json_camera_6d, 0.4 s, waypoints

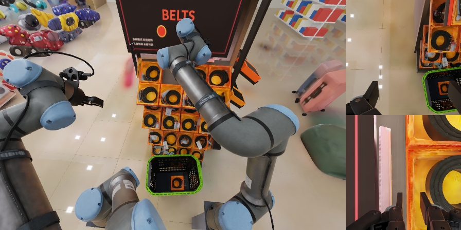R 152 -330 850, 34 12 93, -9 99 -9, 24. L -381 -48 645, 1 19 98, 100 9 -3, 88. Camera 1777, 1 -64 -77
{"right": {"position": [0.152, -0.330, 0.850], "rotation": [0.936, 0.049, -0.349, -0.087, 0.992, -0.093], "gripper": 0.024}, "left": {"position": [-0.381, -0.048, 0.645], "rotation": [0.090, -0.978, 0.189, 0.996, 0.086, -0.032], "gripper": 0.088}}

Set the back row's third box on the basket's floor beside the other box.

{"right": {"position": [0.155, -0.327, 0.885], "rotation": [0.936, 0.049, -0.348, -0.086, 0.992, -0.092], "gripper": 0.024}, "left": {"position": [-0.381, -0.048, 0.645], "rotation": [0.090, -0.978, 0.189, 0.996, 0.086, -0.032], "gripper": 0.088}}
